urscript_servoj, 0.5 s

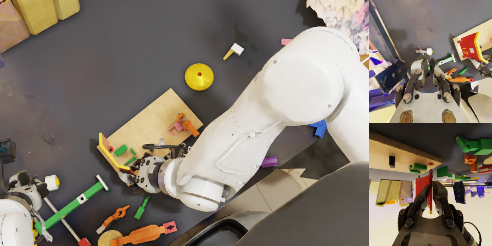R joints 22 -96 -58 -104 -120 -27 29, 397 76 71, 53 46 -71, -65 76 1, 6. L joints -15 -26 24 -112 -6 25 -39, 468 247 177, 47 -16 -87, -34 -94 -1, 0. Camera 208 46 1001, 22 -15 -96, -56 -83 0
servoj([0.3782, -1.6787, -1.0114, -1.8113, -2.0975, -0.4661, 0.5141]) # right
rq_move(242) # right
servoj([-0.2688, -0.4547, 0.4174, -1.9492, -0.1068, 0.4420, -0.6825]) # left
rq_move(255) # left

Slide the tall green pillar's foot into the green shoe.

servoj([0.3322, -1.6870, -1.0260, -1.7864, -2.0998, -0.4788, 0.5445]) # right
rq_move(255) # right
